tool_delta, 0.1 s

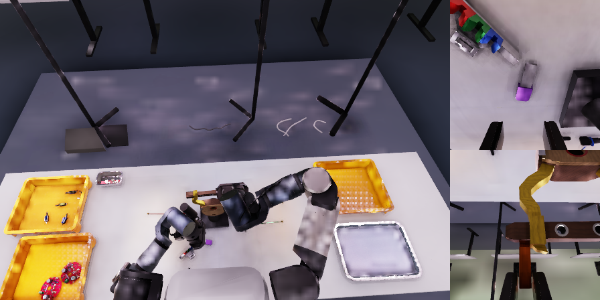R 17 975 498, -6 70 71, -100 0 -9, 11. L -110 1243 368, 32 95 0, 0 0 100, 34. Camera 1317, -1 82 57, 100 1 0

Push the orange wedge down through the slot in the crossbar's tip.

R507501504500501500489 L500500500500500500499
